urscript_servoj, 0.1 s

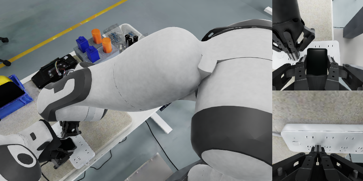R joints 18 16 13 -128 58 145 20, 467 103 99, -5 58 -81, -99 -10 -1, 1. L joints -16 -13 5 -155 -36 143 60, 401 116 143, 4 -39 -92, -100 -6 -2, 41. Camera 143 0 781, 40 -30 -86, -59 -80 1
servoj([0.3108, 0.2757, 0.2218, -2.2366, 1.0125, 2.5385, 0.3477]) # right
rq_move(251) # right
servoj([-0.2752, -0.2317, 0.0847, -2.6978, -0.6317, 2.4943, 1.0423]) # left
rq_move(131) # left

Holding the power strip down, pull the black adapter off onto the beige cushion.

servoj([0.3134, 0.2874, 0.2198, -2.2465, 1.0033, 2.5440, 0.3451]) # right
rq_move(254) # right
servoj([-0.2657, -0.2070, 0.0796, -2.6820, -0.6011, 2.4788, 1.0171]) # left
rq_move(251) # left
